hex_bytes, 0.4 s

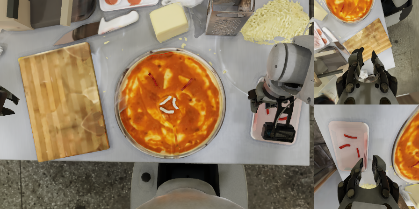R 206 762 -5, -3 94 -34, -100 0 9, 26. L -398 551 -4, 41 90 -15, -34 0 -94, 20. Camera 833, -11 99 -1, 99 11 0

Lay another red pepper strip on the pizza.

8316F983D838810748C87800800800800800800D38
